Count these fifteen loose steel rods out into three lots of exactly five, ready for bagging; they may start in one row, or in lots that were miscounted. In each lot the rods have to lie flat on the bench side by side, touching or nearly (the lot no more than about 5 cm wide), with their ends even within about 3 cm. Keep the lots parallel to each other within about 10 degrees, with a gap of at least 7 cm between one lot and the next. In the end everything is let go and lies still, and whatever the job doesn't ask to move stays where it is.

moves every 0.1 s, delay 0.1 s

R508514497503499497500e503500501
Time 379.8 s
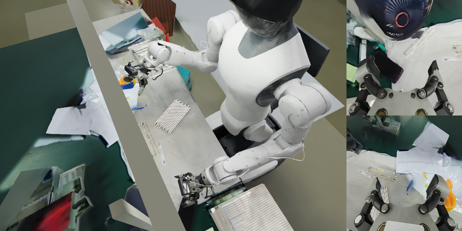C559 R443724426439555443433503574121e553719477 L507753300423558476472503596120e629715346

R529550491512495489500e511500504
R560589486523490480500e519499508
R586608489529486475500e526498510
R599602498530485475500e527496511
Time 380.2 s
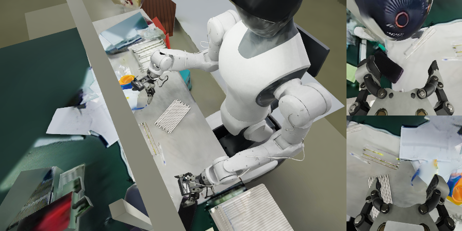C559 R459748424456577454427499568121e558719479 L507753300423558476472503596120e629715346

R591580505525487479500e524496510
R563548506516490487500e516497507
R528520503507495494500e507498503
R507505501
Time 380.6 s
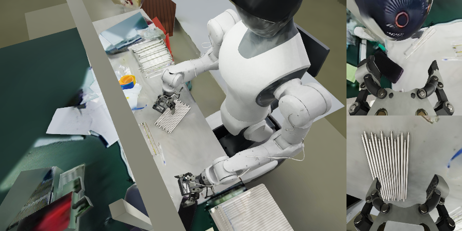C559 R489775425482595476417499556121e566718482 L507753300423558476472503596120e629715346

hold
hold
hold
R502505503500500500460
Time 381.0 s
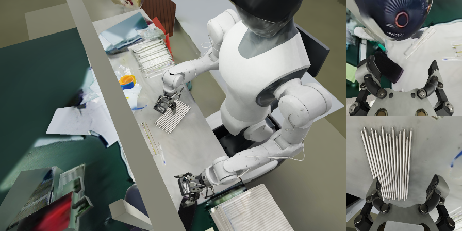C559 R489775425483596477417499555121e566718482 L507753300423558476472503596120e629715346

R504508505500500500460
R504507505500500500460
R503506505501501500460
R503506506501501500470e497496512
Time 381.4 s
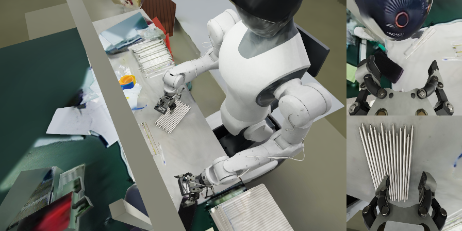C559 R490777426483596476417499555069e567717483 L507753300423558476472503596120e629715346

R504506504500500499485e496495514
R504507506
R503506504
R503507503
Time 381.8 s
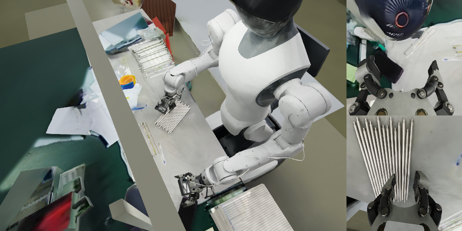C559 R491779428483596476417499555046e566716487 L507753300423558476472503596120e629715346

R501507502
R501505501e497498506
R502502501e497498506
hold
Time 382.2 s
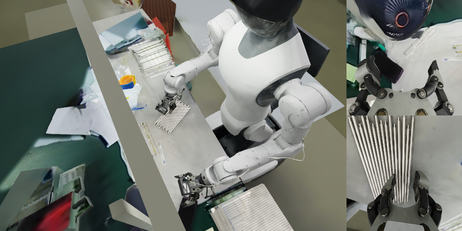C559 R491781428484596477417499556046e566716488 L507753300423558476472503596120e629715346

hold
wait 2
R500502499
R499503498
R499504498
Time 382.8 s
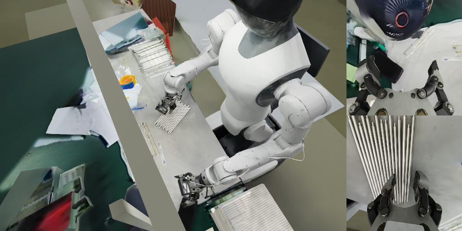C559 R492782428484596477417499555046e566715488 L507753300423558476472503596120e629715346

R498503499
R499503498
R499504498e495499504
R499503498e495498505
